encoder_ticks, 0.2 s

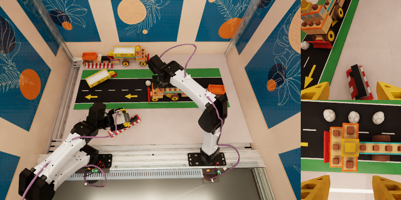R joints 39 108 109 -70 16 33, 362 -70 199, 43 0 -90, 5 -100 3, 46. L joints -28 43 26 -21 27 42, 189 121 145, 41 -74 -54, -91 -26 -33, 50. Camera -166 -1 943, 50 -1 -87, -1 -100 0
2495,3281,3283,1255,2230,2426,46,1726,2533,2349,1809,2356,2529,50

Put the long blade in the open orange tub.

2499,3248,3289,1258,2243,2438,47,1755,2529,2365,1706,2337,2426,49
